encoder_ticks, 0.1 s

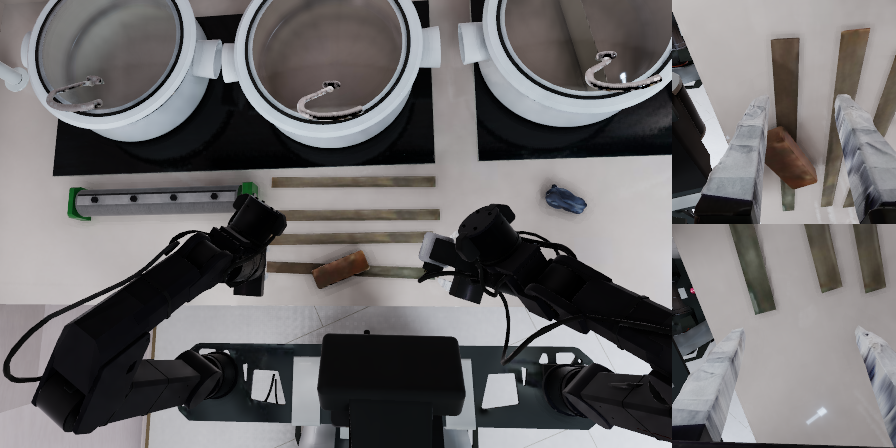R joints 46 89 -51 21 4 -28, 209 -103 93, 19 41 -89, 95 -31 7, 73. L joints -33 91 -52 41 4 -120, 201 216 68, 8 -2 -100, 100 -5 8, 40. Camera 149 -2 851, 15 11 -98, 2 -99 -11
2569,3066,1465,2287,2090,1733,73,1674,3078,1454,2515,2096,687,40

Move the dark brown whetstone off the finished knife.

2603,3196,1364,2281,2196,1628,69,1660,3137,1432,2529,2088,659,39
